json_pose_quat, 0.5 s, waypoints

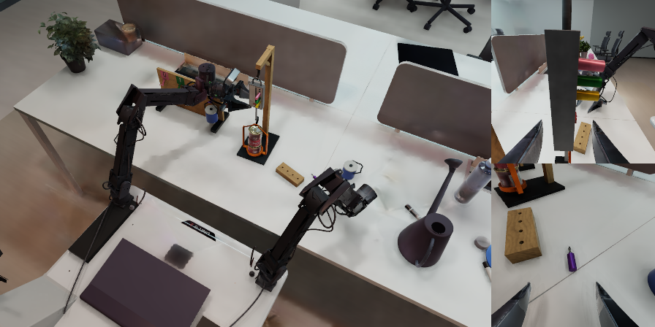R 416 -323 31, 50 74 -45, 83 -56 0, 65. L 451 11 283, 9 -100 -1, -100 -9 3, 46. Camera -399 -448 1189, 53 30 -80, 49 -87 0
{"right": {"position": [0.416, -0.323, 0.031], "rotation": [0.249, -0.751, -0.399, -0.463], "gripper": 0.065}, "left": {"position": [0.451, 0.011, 0.283], "rotation": [0.482, 0.532, -0.471, 0.513], "gripper": 0.046}}

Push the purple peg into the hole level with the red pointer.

{"right": {"position": [0.421, -0.334, 0.029], "rotation": [0.288, -0.725, -0.423, -0.460], "gripper": 0.066}, "left": {"position": [0.450, 0.011, 0.283]}}
